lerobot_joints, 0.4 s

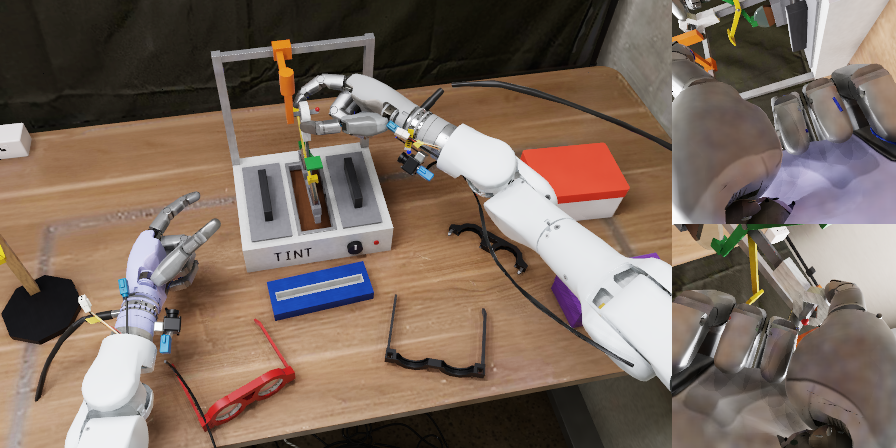R joints -9 -15 -39 -35 12 37 20, 714 -7 255, 1 95 -32, -100 1 1, 33, tips -63 -140 230, -62 -185 232, -30 -142 132, -9 -144 128, 10 -152 121. L joints 49 30 22 -74 -37 -16 -2, 634 156 155, 30 -95 12, 87 22 -44, 96, tips -69 119 215, -72 234 214, -25 158 120, -4 160 116, 15 165 107. Camera 37 98 885, 59 -13 -79, -22 -98 0
{"right_j1.pos": -9.2, "right_j2.pos": -15.5, "right_j3.pos": -39.1, "right_j4.pos": -34.6, "right_j5.pos": 11.5, "right_j6.pos": 36.5, "right_j7.pos": 20.0, "right_grip.pos": 34, "right_thumb_x.pos": -63.0, "right_thumb_y.pos": -140.0, "right_thumb_z.pos": 230.5, "right_index_x.pos": -61.8, "right_index_y.pos": -184.8, "right_index_z.pos": 232.1, "right_middle_x.pos": -30.1, "right_middle_y.pos": -142.0, "right_middle_z.pos": 132.0, "right_ring_x.pos": -9.3, "right_ring_y.pos": -144.5, "right_ring_z.pos": 128.3, "right_little_x.pos": 9.8, "right_little_y.pos": -151.6, "right_little_z.pos": 120.6, "left_j1.pos": 48.6, "left_j2.pos": 29.8, "left_j3.pos": 22.1, "left_j4.pos": -74.2, "left_j5.pos": -37.0, "left_j6.pos": -15.9, "left_j7.pos": -1.8, "left_grip.pos": 100, "left_thumb_x.pos": -68.6, "left_thumb_y.pos": 119.3, "left_thumb_z.pos": 214.5, "left_index_x.pos": -72.0, "left_index_y.pos": 234.0, "left_index_z.pos": 214.1, "left_middle_x.pos": -24.5, "left_middle_y.pos": 157.7, "left_middle_z.pos": 119.7, "left_ring_x.pos": -3.6, "left_ring_y.pos": 159.7, "left_ring_z.pos": 116.0, "left_little_x.pos": 15.4, "left_little_y.pos": 165.5, "left_little_z.pos": 107.4}

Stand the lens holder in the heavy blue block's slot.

{"right_j1.pos": -9.4, "right_j2.pos": -15.7, "right_j3.pos": -39.0, "right_j4.pos": -34.9, "right_j5.pos": 11.7, "right_j6.pos": 36.4, "right_j7.pos": 19.7, "right_grip.pos": 0, "right_thumb_x.pos": -63.1, "right_thumb_y.pos": -139.8, "right_thumb_z.pos": 230.5, "right_index_x.pos": -61.6, "right_index_y.pos": -184.4, "right_index_z.pos": 232.1, "right_middle_x.pos": -30.1, "right_middle_y.pos": -142.0, "right_middle_z.pos": 132.0, "right_ring_x.pos": -9.3, "right_ring_y.pos": -144.5, "right_ring_z.pos": 128.3, "right_little_x.pos": 9.8, "right_little_y.pos": -151.6, "right_little_z.pos": 120.6, "left_j1.pos": 48.6, "left_j2.pos": 29.8, "left_j3.pos": 22.1, "left_j4.pos": -74.2, "left_j5.pos": -37.0, "left_j6.pos": -15.9, "left_j7.pos": -1.8, "left_grip.pos": 100, "left_thumb_x.pos": -68.6, "left_thumb_y.pos": 119.3, "left_thumb_z.pos": 214.5, "left_index_x.pos": -72.0, "left_index_y.pos": 234.0, "left_index_z.pos": 214.1, "left_middle_x.pos": -24.5, "left_middle_y.pos": 157.7, "left_middle_z.pos": 119.7, "left_ring_x.pos": -3.6, "left_ring_y.pos": 159.7, "left_ring_z.pos": 116.0, "left_little_x.pos": 15.4, "left_little_y.pos": 165.5, "left_little_z.pos": 107.4}
